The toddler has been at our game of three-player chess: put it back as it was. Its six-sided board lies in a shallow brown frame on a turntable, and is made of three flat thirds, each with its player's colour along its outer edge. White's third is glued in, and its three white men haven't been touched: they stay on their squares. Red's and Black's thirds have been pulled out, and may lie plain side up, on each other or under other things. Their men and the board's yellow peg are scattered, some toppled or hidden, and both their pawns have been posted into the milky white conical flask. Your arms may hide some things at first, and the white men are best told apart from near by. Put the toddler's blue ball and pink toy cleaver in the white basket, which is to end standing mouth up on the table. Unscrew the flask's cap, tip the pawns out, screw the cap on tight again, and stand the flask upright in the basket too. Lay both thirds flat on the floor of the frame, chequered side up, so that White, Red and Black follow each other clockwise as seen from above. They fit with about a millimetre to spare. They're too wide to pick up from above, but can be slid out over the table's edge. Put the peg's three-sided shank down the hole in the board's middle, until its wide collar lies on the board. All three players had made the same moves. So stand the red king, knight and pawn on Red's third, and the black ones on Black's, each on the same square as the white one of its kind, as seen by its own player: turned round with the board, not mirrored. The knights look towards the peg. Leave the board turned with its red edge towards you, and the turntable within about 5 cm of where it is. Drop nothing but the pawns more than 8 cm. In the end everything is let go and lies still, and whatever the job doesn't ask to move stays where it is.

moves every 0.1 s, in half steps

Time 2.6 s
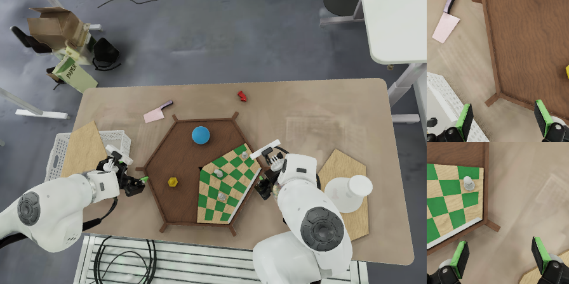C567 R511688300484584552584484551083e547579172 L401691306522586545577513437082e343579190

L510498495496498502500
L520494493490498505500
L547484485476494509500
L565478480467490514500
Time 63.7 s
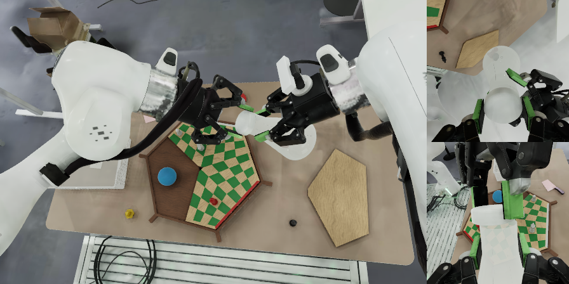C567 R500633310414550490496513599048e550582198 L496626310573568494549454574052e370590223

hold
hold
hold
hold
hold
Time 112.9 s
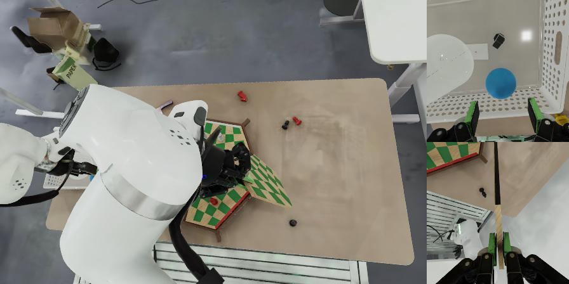C567 R492631279550586498571460558008e538583198 L356689304500600500600500492067e343579194

R405520491532462464493
R399530487536460468493
R399538487536462470493
R407544489539462474493
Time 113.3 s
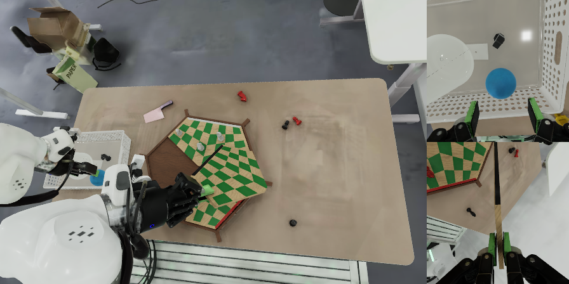C567 R471638275563569535541432561008e532585200 L356689304500600500600500492067e343579194

R405548487541462476493e462512510
R409554485541464482493
R411558483541464484493
R415568485541466488493
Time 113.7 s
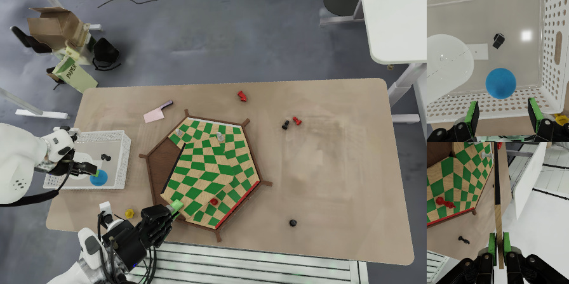C567 R451650270556546569515412546008e523588203 L356689304500600500600500492067e343579194

R419572486542466490493
R425576486540468494493
R427578484540470496493
R439586487536472498493e431548520
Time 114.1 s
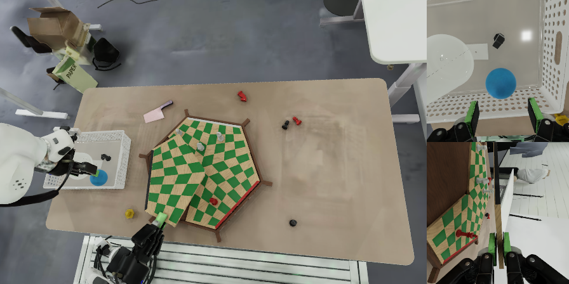C567 R435667266538522590503403522008e512596209 L356689304500600500600500492067e343579194

R443592489534474500493e427554516
R458592494526482503493
R466594496518488501493
R480572499510496501493
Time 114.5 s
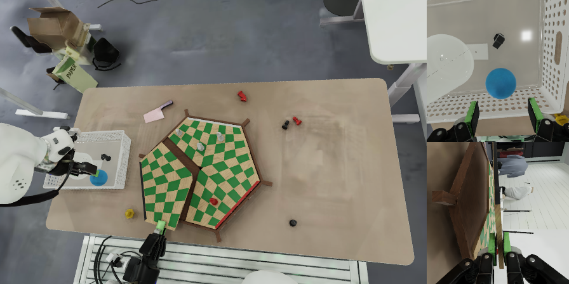C567 R427689263526508596501400508008e499608213 L356689304500600500600500492067e343579194

R488540503
R494504502
R496496502
R500496502
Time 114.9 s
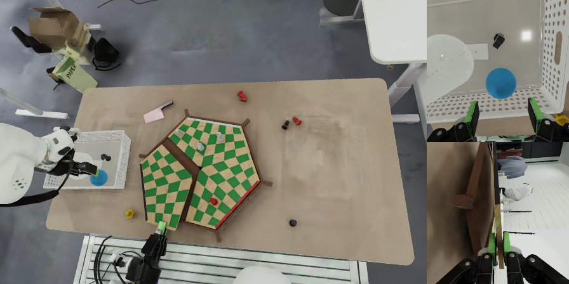C567 R426692263526507596502400507008e496611214 L356689304500600500600500492067e343579194

R500496504
R500496502
R498496502
hold
hold
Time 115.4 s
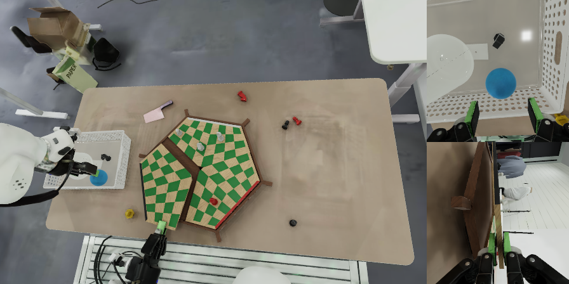C567 R426691264526507596502400506008e496612214 L356689304500600500600500492067e343579194

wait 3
R502512498502498498493
R502524496502496498493
R502528498
R500518500
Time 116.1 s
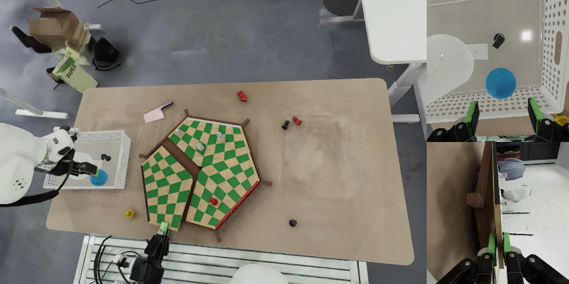C567 R426696263524505597501400505008e495614215 L356689304500600500600500492067e343579194

R500506502502500500540
R500504500500500500540
R500504500500500500540
R500502500498500502535
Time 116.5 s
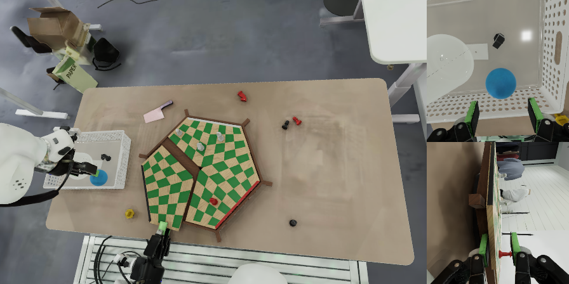C567 R426696263524505597501400504033e494614215 L356689304500600500600500492067e343579194

R500502500498500500526
R502504500498500500517
R502502500500500500509
hold
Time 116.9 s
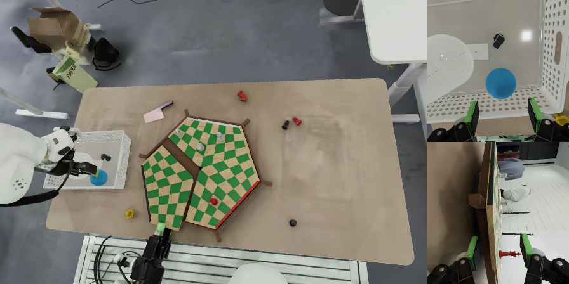C567 R426696263524505597501400505055e494614215 L356689304500600500600500492067e343579194

hold
hold
R497500482
R492500466
R487486447
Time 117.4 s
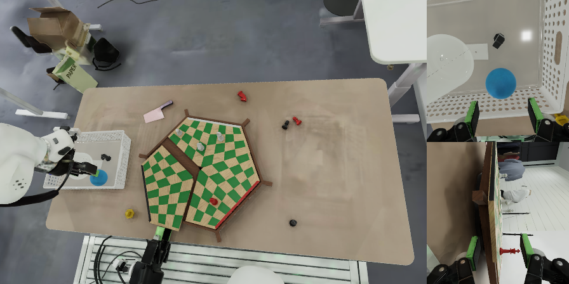C567 R425696259523505597501400505055e494614214 L356689304500600500600500492067e343579194

R487472441
R505450474498502502500
R527436511496504504500
R551418551492508508500
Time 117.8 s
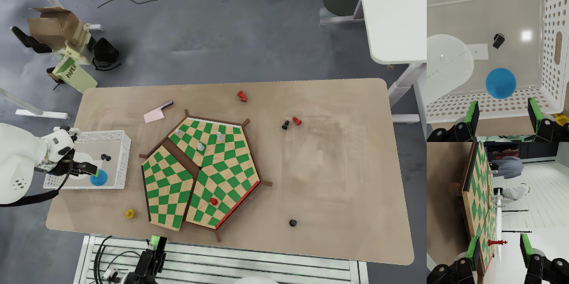C567 R426687254525505597503400505055e496609211 L356689304500600500600500492067e343579194

R558412563489508513500e593408475
R560410567485516525500e596410459
R558412567482522535500
R548428567476534545528
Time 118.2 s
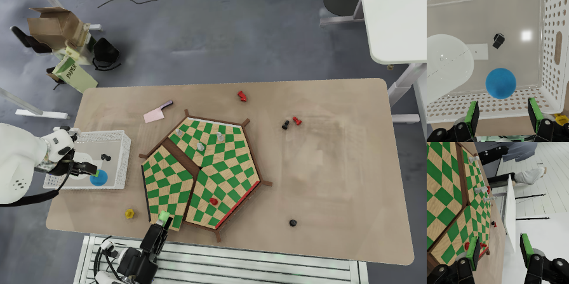C567 R439666270536523590526405514057e515591204 L356689304500600500600500492067e343579194

R540442566475538551528
R525460553477544553524
R514470541481544551515
R502486528481546551506
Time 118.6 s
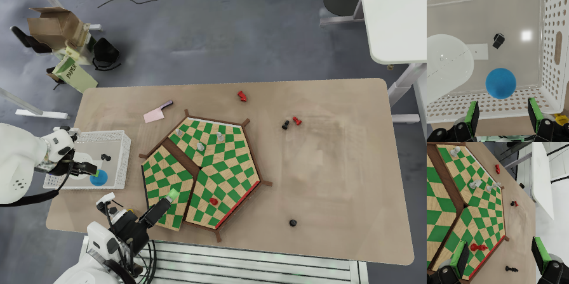C567 R444658280547552571565425512083e522589204 L356689304500600500600500492067e343579194

R498490528483548551500
R491498521485550549500
R485504513487552547500
R478510507486554545500e484522529
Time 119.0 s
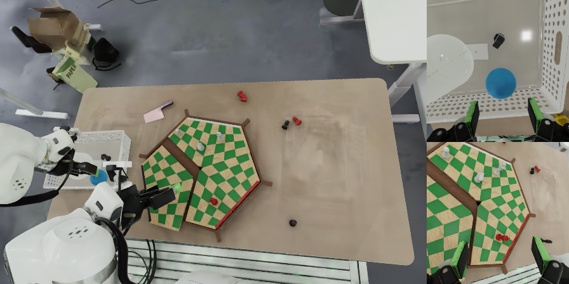C567 R443658284546573550587451492083e522592211 L356689304500600500600500492067e343579194

R474512505488554545500e487518525
R466522498488554543500
R462530494488556543500
R455540488488558543500
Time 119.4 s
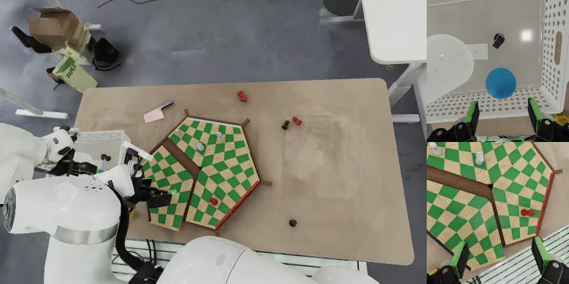C567 R436663284533591523586481453082e520596217 L356689304500600500600500492067e343579194

R449544483490558541500
R438558469490558539500
R430574466488558539500
R428590458490550533500
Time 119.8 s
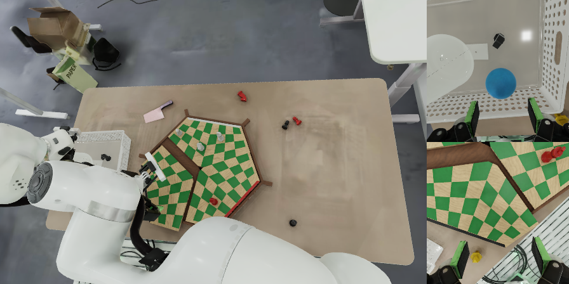C567 R424674279515599508565496424082e522598221 L356689304500600500600500492067e343579194

R429594454491540527500e488510507
R431594450495528516500e474514503
R435590453497518510500
R456564468498510506500
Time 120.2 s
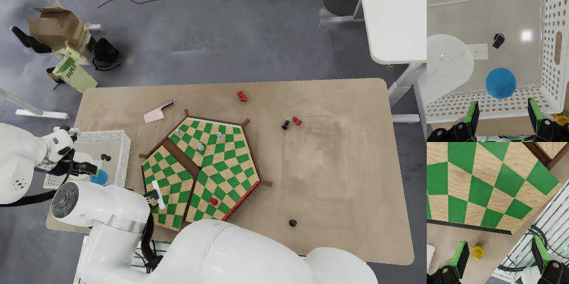C567 R409695268501600500547500411082e518602223 L356689304500600500600500492067e343579194

R471544486500506504500
R492514500
R496502498
hold
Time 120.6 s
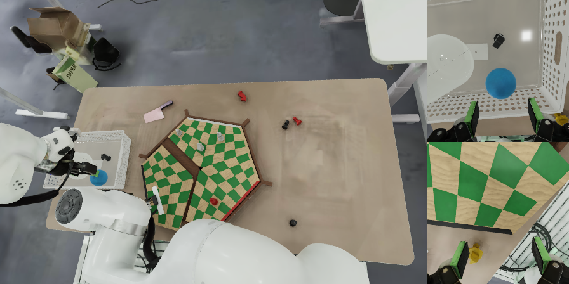C567 R407698266500600501545500411082e516604224 L356689304500600500600500492067e343579194

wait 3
R498508502
R498514500
R498522500
R498524500
R500516506
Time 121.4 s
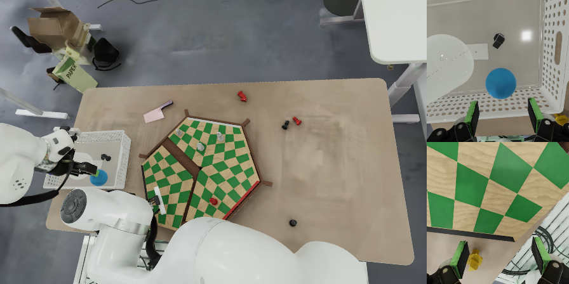C567 R407702267500600501545500411082e516605225 L356689304500600500600500492067e343579194

R502506508
R507498514
R509500516
R513500517
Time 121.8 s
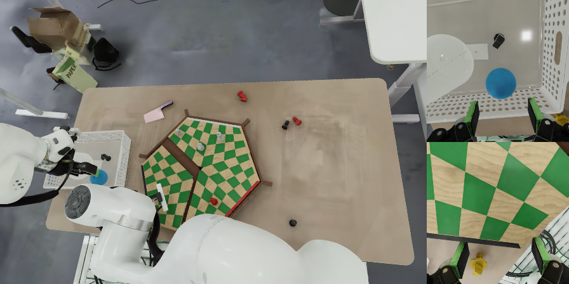C567 R408702269500600501545501410082e516605226 L356689304500600500600500492067e343579194

R513500519
R513500519
R513500519
R513500517
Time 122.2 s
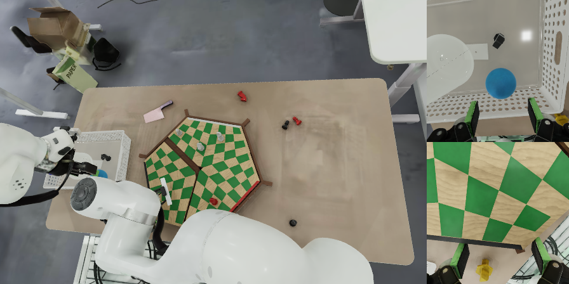C567 R411702273500600501545501410082e518605226 L356689304500600500600500492067e343579194

R511500517498498500500
R509500516
R507500512
R504500508
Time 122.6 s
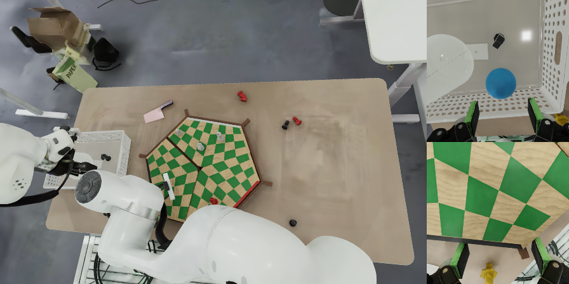C567 R413702276500600500545500411082e519605227 L356689304500600500600500492067e343579194

R504500508
R506500508
R504500506
R502500504
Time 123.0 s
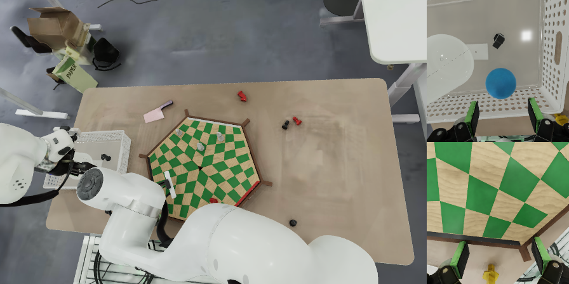C567 R414702278500600500545500411082e519605227 L356689304500600500600500492067e343579194

R502500502
hold
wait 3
R498490496
R493478490
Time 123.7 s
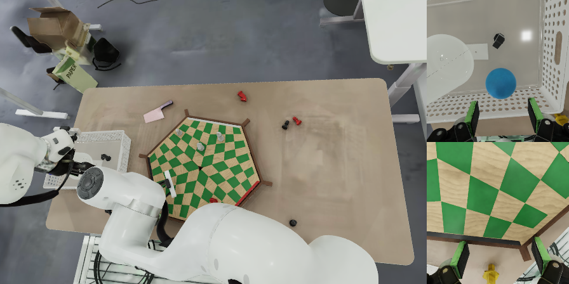C567 R413701277500600500545500411082e519605227 L356689304500600500600500492067e343579194

R500454494496500500500
R506438500494502502500
R535434526474512509500 L510494491498496504500
R558442541457522514500 L521486483498494508500
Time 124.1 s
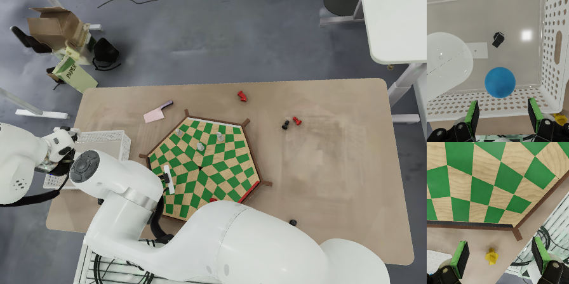C567 R417689279496599489539491408082e523603227 L357689303499600499600501493067e343579193

R575444560447524525500 L550482457499486522500
R571442558447526529500 L569482436502476532500
R567438550452526535460 L576492420512472539483
R567436552454526539460e570514526 L568496420520470541483
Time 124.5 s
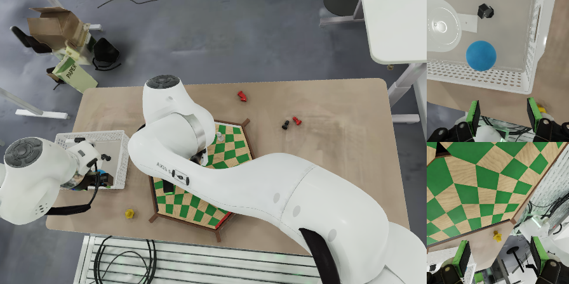C567 R431679291473588460527467410079e536607235 L370686292480598500598520508064e346579186

R569440556458528544460e577508518 L554502421534468540485
R569440554462528546461 L552502427542470538495
R567440554469530548470 L543506438556476529500
R567442552471532550480 L537510446561480523500
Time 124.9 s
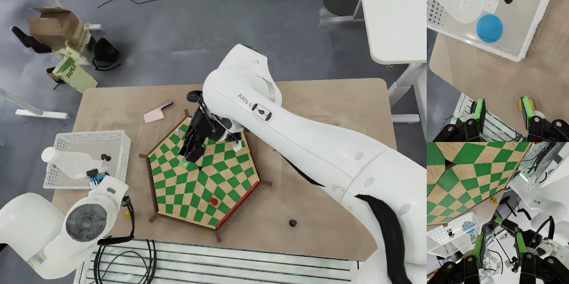C567 R448664305434555449522449417036e555610238 L382687275452584524584536541049e349583169

R565444553477534551489 L536514458567486512500
R563444553481534551500 L536516464566490504500
R557448549485534549500 L535522474564496495500
R555450545489534547500 L531526476561500489500
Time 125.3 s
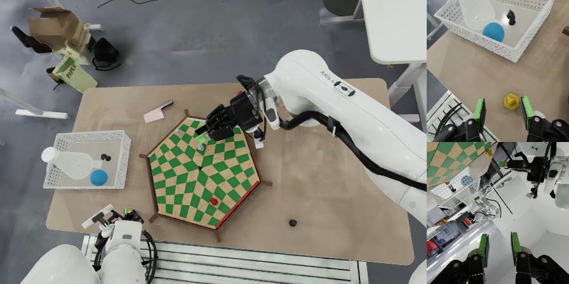C567 R462652317409519464521446418030e573612236 L389690268449565557580512558049e351589154

R536468530494524532500 L521528487542502490500
R521480517497516520500 L512526493524502495500
R500490506498506506500e502494496 L506516504506500496500
R496498502e496492496 L504506504
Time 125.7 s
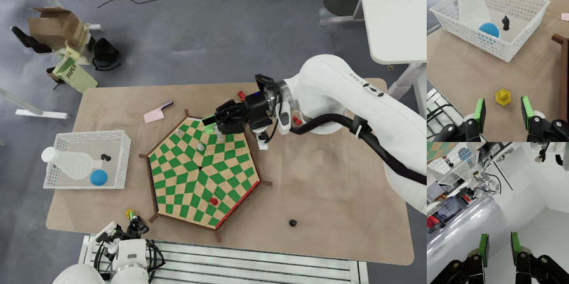C567 R466648321404506473520447418030e579613233 L392694266452557567581500559049e354592148

hold
hold
hold
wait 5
L498512504
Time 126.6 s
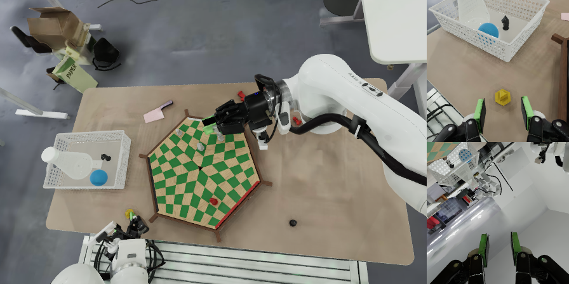C567 R466648320404507473519447418030e579612233 L392694266452558566581500558049e354592149

L495522510
L487538521
L483546527
L485540523
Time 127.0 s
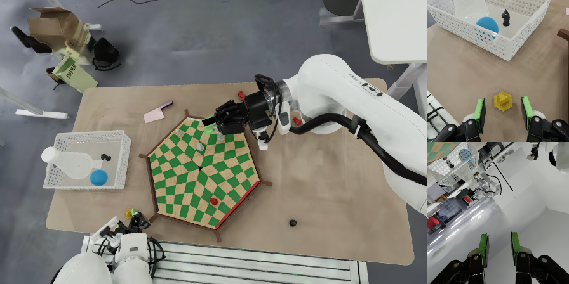C567 R466648320404507473520447418030e579612233 L389700269452558566581500558049e359591152

L489530519
L495518512
L494516508
L496510504502500502460e507494518
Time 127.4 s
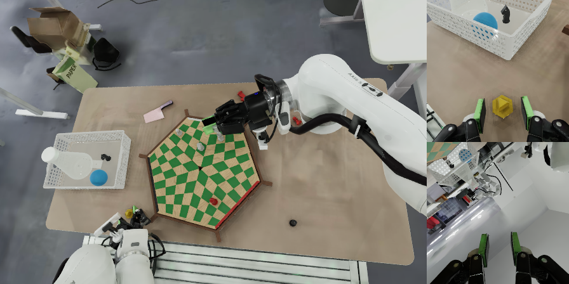C567 R466648320404507473520447418030e579612233 L388705272452558566581500558048e365591156

L498504502502500502460e501492516
L500502500500500500460
L500500500500500500462
L500500500500500500471
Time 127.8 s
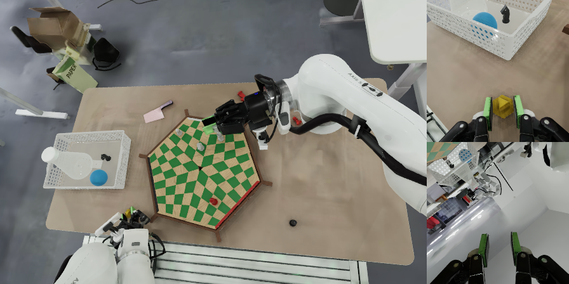C567 R466648320404507473520447418030e579612233 L388706273452557567581500558029e365589158

L500500498500500500471
L498500500500500500471
hold
L500486500
L500472500
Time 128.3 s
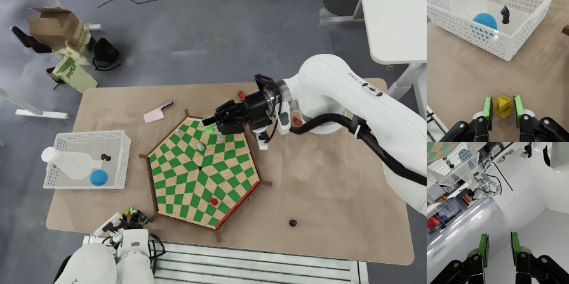C567 R466648320404507473519447418030e579612233 L388704273452557567581500558029e363590157

L510452505497498490490
L521444513495498480490
L546442532490496460490
L563448545487494445490
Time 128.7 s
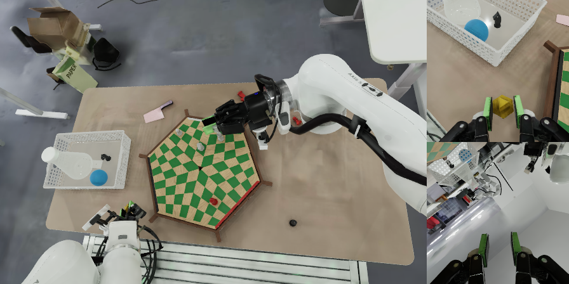C567 R466648320404507473519447418030e579612233 L395693277464569563578485561029e355589155

L573448554483494437490
L575450552481492437490
L581446552483488437490
L581444552483486437490
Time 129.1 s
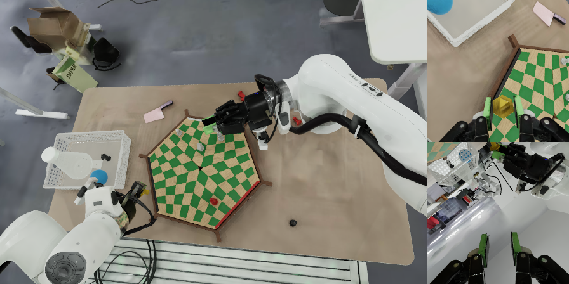C567 R466648320404507473519447418030e579612233 L411681289496585553559459570029e349583166

L583442554485484439490
L583442556485482439490
L587440557487478441490
L587440557487476443490
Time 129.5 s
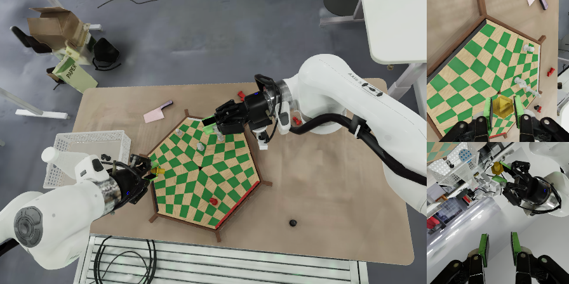C567 R466648320404507473519447418030e579612233 L426670299524585547529447580029e345580178

L585440559489472447490
L587440559489470449490
L581444558493470454490
L577446556496472458490
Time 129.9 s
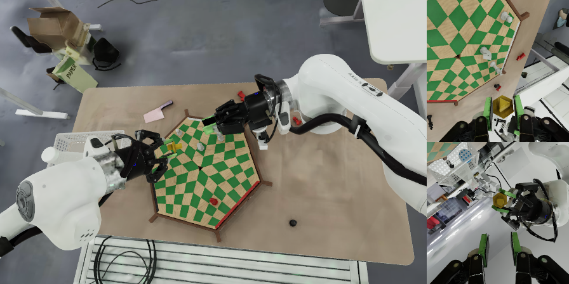C567 R466648320404507473519447418030e579612233 L445655312545573550486450585029e349579191

L554462539496478472490
L535478526497486482490
L511492511500494494490
L504498506
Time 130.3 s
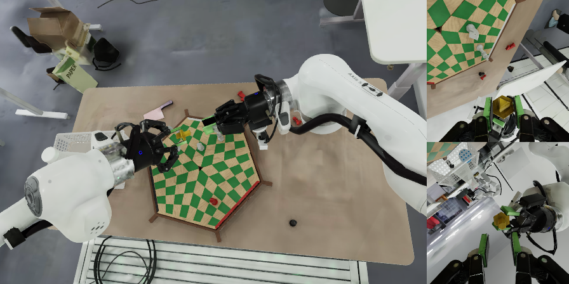C567 R466648320404507473519447418030e579612233 L451650317549569554474453584029e352580196

hold
hold
hold
hold
R486498495
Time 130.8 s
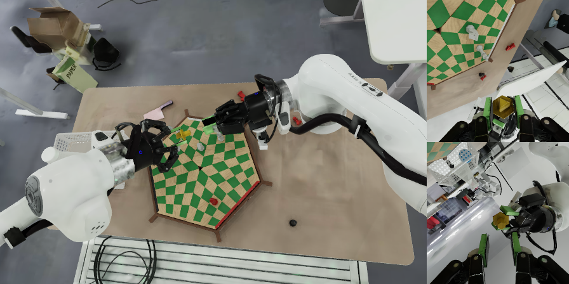C567 R466648320404507473520446418030e578612233 L451651317549569554474453584029e352580196

R469496490502500502500
R451496485
R447498485
R463500490
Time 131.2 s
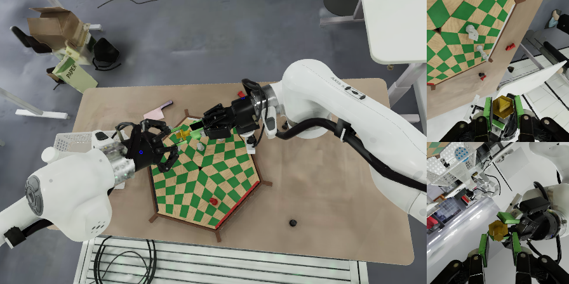C567 R458648318404506472520447418030e576611234 L451651317549569554474453584029e352580196

R478500495
R492500498500502500470
R494500498500502500470
R496500498500502500474
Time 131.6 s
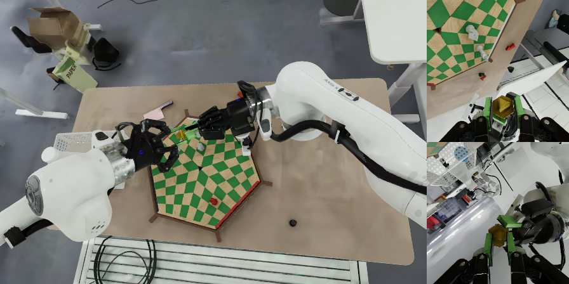C567 R455648317404507473519447417016e575611234 L451651317549569554474453584029e352580196

R500500500500500500483
R500498498500500502487
R500498498500500502487
R500498498500500502487
hold
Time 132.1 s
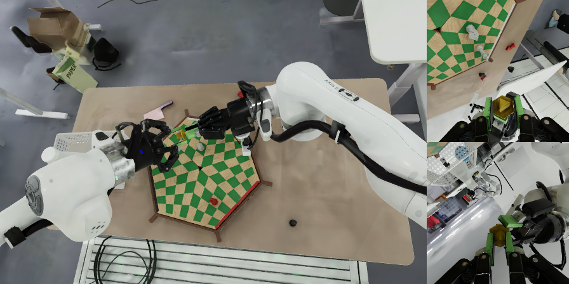C567 R455648317404506474519447417014e575611234 L451651317549569554474453584029e352580196

hold
L498500500
L498500500500500500514
L498500498500500500514
L498500498500500500514
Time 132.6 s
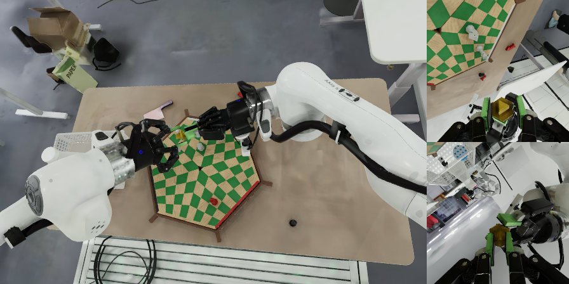C567 R454647316404506473520447417014e575611234 L451651317549569554474453584038e352580196

R500504502 L500498498500500500508
R502504504 L502498498
hold
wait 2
R498508500510496495490 L491488490
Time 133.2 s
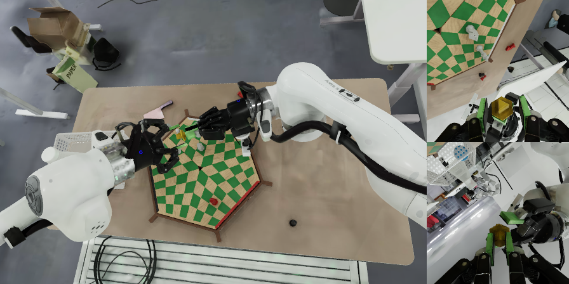C567 R455648317404506473520448417014e575611234 L451650317549569554474453584043e351579195

R498514498516492491490 L483476481
R496526492531482480490 L464460464500502502500
R497536488545474474490 L452454457500504504500
R495542488551466471490 L422478460501516524500
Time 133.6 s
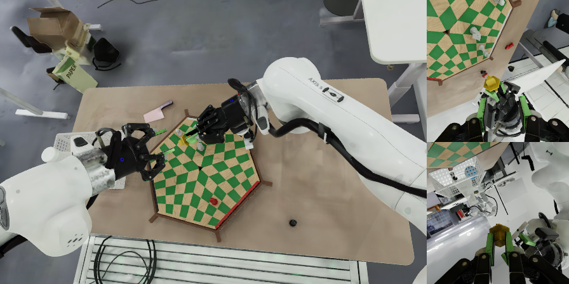C567 R454654315411528464526468409014e570610235 L443643310548570553479451584043e346579185

R495542490553464475490 L398506468504526542500
R500548492553462477490 L381520476503530550500
R500544492551460477490 L380518472503534550500
R499542490549456477490 L378518471497534552500
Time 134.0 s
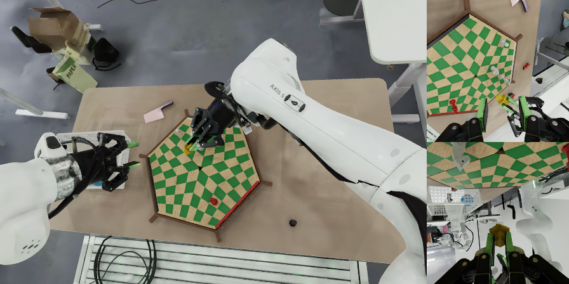C567 R453663312430557458550498413014e560610237 L419646304532584545518448584043e339581173

R497542490549456477490 L376518473497532550500
R500544492547454479490 L378518473493532550500
R501542490547452481490 L376518471491532549500
R500540492543450482490e453486491 L376516473487532547500
